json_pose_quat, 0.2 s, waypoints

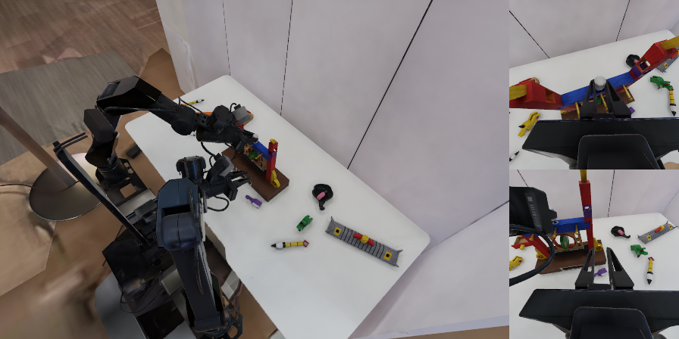R 309 -100 192, 95 -15 -29, -16 -99 -1, 23. L 424 -3 206, 82 -27 -51, -31 -95 -1, 19. Camera 30 -471 900, 37 43 -82, 76 -65 0
{"right": {"position": [0.309, -0.100, 0.192], "rotation": [0.045, 0.799, -0.065, 0.596], "gripper": 0.023}, "left": {"position": [0.424, -0.003, 0.206], "rotation": [0.075, 0.857, -0.139, 0.491], "gripper": 0.019}}

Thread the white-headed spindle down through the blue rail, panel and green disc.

{"right": {"position": [0.309, -0.099, 0.191], "gripper": 0.024}, "left": {"position": [0.422, -0.002, 0.195], "rotation": [0.066, 0.860, -0.147, 0.484], "gripper": 0.015}}
